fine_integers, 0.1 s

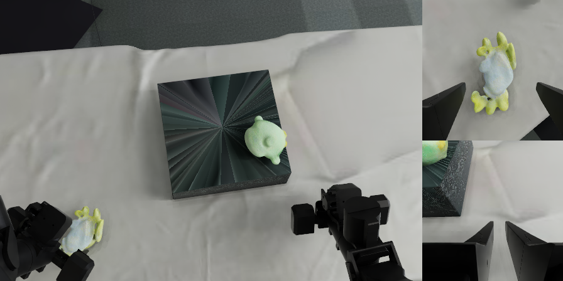R 413 -222 58, 79 0 -62, 1 -100 1, 14. L 369 309 91, 32 -26 -91, -64 -77 0, 86. Camera 204 46 944, 37 -4 -93, -11 -99 0
41309,-22200,5815,28254,145,13708,1367,36946,30877,9086,27630,-10080,5936,8600

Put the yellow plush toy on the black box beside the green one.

41295,-22204,5803,28260,126,13699,1367,36381,31266,8984,27622,-10110,5798,8600
